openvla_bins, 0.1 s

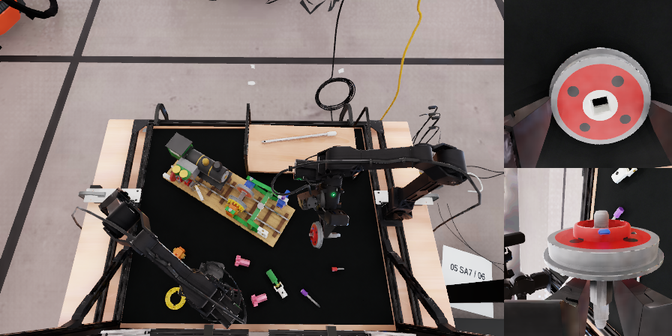R 205 182 858, -8 97 23, -11 -24 97, 16. L -121 396 947, 0 42 91, 98 20 -9, 68. Camera 1043, -1 -41 -91

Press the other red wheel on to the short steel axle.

128 128 128 128 128 128 0 127 128 127 128 128 128 177
